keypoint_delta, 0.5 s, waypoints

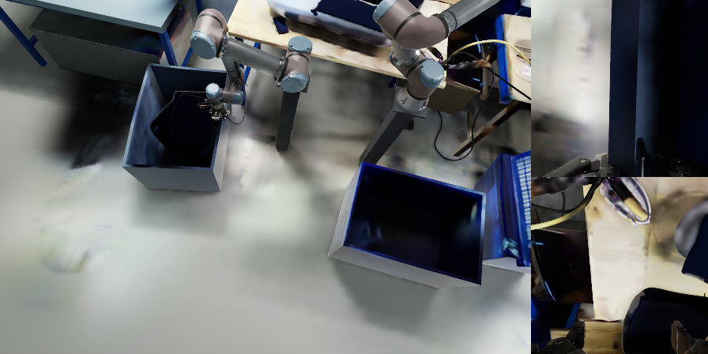R 940 903 1347, 11 88 45, -97 -1 26, 87. L -220 1660 1111, 5 99 9, -100 5 9, 21. Camera 2044, 3 92 40, 100 -3 0

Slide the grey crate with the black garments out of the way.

R500500500504500499496500501 L480498498520499500477501503
